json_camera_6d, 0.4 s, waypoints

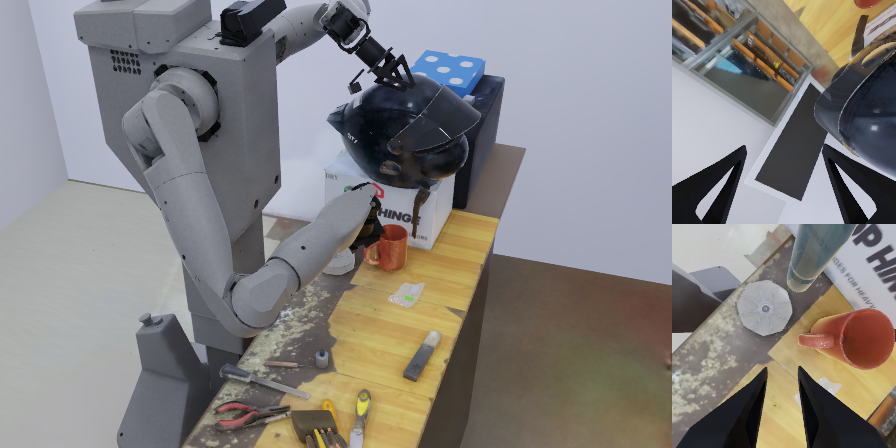R 60 60 2023, -5 55 83, 92 -29 25, 37. L 168 -333 1854, 74 66 14, -11 -9 99, 89. Camera 1308, 0 -83 -56
{"right": {"position": [0.060, 0.060, 2.023], "rotation": [-0.378, -0.783, 0.494, 0.924, -0.290, 0.248], "gripper": 0.037}, "left": {"position": [0.168, -0.333, 1.854], "rotation": [-0.667, 0.745, -0.004, -0.105, -0.089, 0.991], "gripper": 0.089}}

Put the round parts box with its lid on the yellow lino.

{"right": {"position": [0.021, 0.074, 2.030], "rotation": [-0.047, -0.906, 0.421, 0.999, -0.053, -0.005], "gripper": 0.054}, "left": {"position": [0.168, -0.333, 1.854], "rotation": [-0.667, 0.745, -0.004, -0.105, -0.089, 0.991], "gripper": 0.089}}
